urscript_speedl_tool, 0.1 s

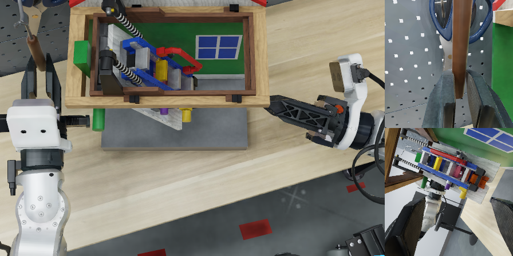R 98 633 204, -96 -14 24, -4 93 38, 66. L -183 585 241, -8 -8 99, 98 15 9, 12. Camera 791, 0 96 26, 100 0 0

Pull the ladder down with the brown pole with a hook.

speedl(in_tool([0.000, 0.000, 0.000, 0.00, 0.00, 0.00]), a=5) # right
rq_move(47) # right
speedl(in_tool([-0.004, -0.001, 0.049, -0.02, -0.10, -0.07]), a=5) # left
rq_move(255) # left
